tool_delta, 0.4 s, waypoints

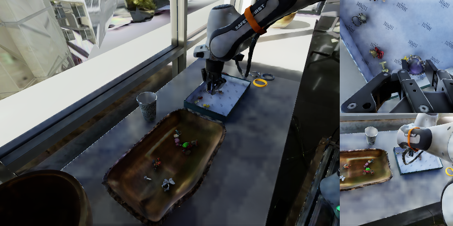R 171 480 702, 1 100 4, 51 3 -86, 31. Camera 574, -3 66 75, 100 4 0

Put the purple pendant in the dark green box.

R624440523497497481469
